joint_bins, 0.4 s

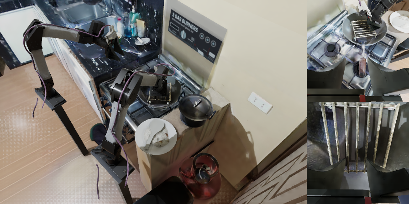R joints 12 120 80 -20 -12 -23, 459 -189 16, 45 30 -84, 61 -79 4, 51. L joints -14 98 70 -2 47 22, 418 88 196, 40 -85 -34, -90 -43 0, 56. Camera -155 -727 926, 47 44 -77, 69 -73 0

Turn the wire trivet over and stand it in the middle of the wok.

127 127 128 127 127 127 30 128 128 128 128 128 128 165
